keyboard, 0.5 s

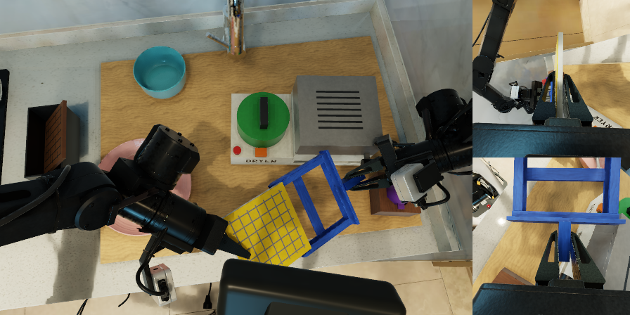R 205 579 140, -83 54 -17, -42 -37 83, 14. L 8 515 21, 80 48 -36, -44 88 19, 7. Camera 702, 0 95 30, 100 0 0

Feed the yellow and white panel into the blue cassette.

R> s1 x14 L> a12 r5 s9 x5
